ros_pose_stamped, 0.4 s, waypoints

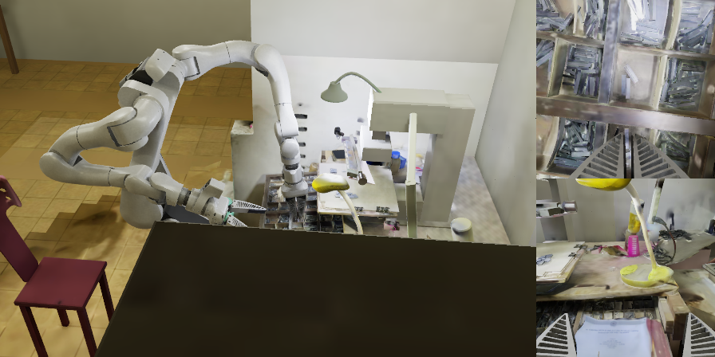R 357 -261 155, 94 0 -35, -1 -100 -2, 119. L 465 131 -113, 13 -1 -99, 98 16 13, 6. Camera 514 -1551 1217, -8 82 -56, 99 10 0
right_pose: {position: {x: 0.3573, y: -0.2609, z: 0.1546}, orientation: {x: -0.822, y: 0.009, z: -0.570, w: 0.006}}
right_gripper: {position: 0.1191}
left_pose: {position: {x: 0.4650, y: 0.1310, z: -0.1135}, orientation: {x: 0.647, y: 0.760, z: 0.041, w: 0.053}}
left_gripper: {position: 0.0064}

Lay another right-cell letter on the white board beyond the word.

left_pose: {position: {x: 0.4641, y: 0.1309, z: -0.1263}, orientation: {x: 0.648, y: 0.759, z: 0.040, w: 0.051}}
left_gripper: {position: 0.0080}
